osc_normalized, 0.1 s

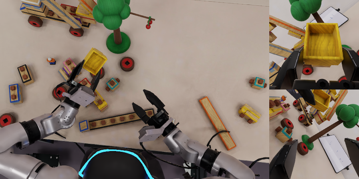R 265 -32 125, 67 74 5, 38 -41 83, 68. L 342 124 161, 94 -33 2, -27 -78 -57, 52. Camera 75 -31 917, 27 2 -96, 9 -100 0

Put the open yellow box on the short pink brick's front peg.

[0.000, 0.000, 0.000, 0.000, 0.000, 0.000, -0.60, 0.018, 0.029, 0.014, -0.072, 0.001, 0.081, 0.73]
